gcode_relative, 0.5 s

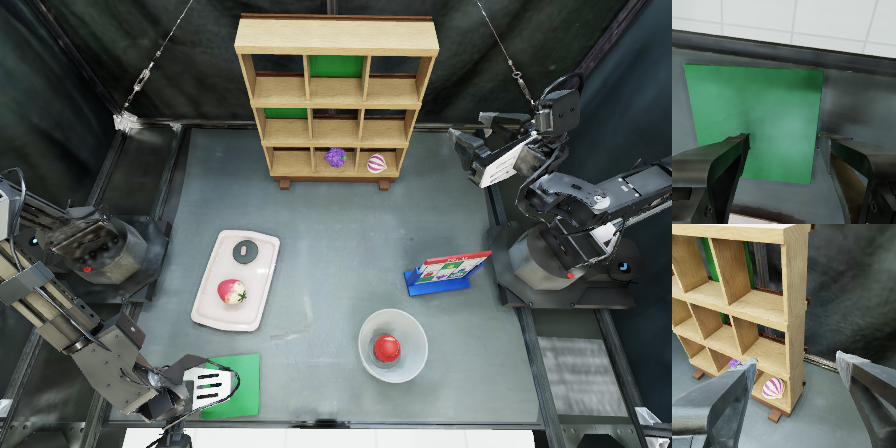R 143 -237 309, 83 52 -17, 53 -85 0, 60. L -250 214 16, 2 -10 -99, -12 99 -10, 56. Camera -259 -7 723, 46 -1 -89, 1 -100 2

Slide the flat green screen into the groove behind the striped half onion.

T1 G91 G1 X0.0 Y0.0 Z0.0 A0.0 B0.0 C0.0 S60.6
T2 G91 G1 X4.7 Y-31.8 Z0.0 A0.0 B0.0 C0.0 S54.8
